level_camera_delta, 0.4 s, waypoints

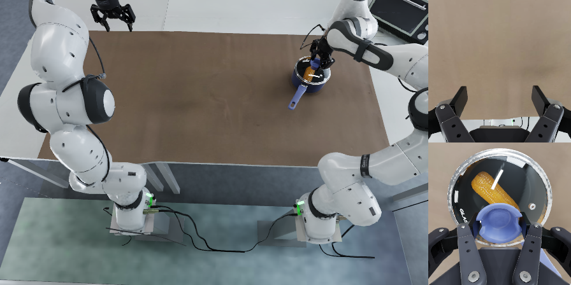R 470 958 845, -8 100 -2, 37 1 -93, 61. L -376 733 826, 3 100 -3, 100 -3 -5, 88. Camera 1077, -1 91 42, 100 1 0

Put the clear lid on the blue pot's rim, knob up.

R503502499501501496527 L500500500500500500501
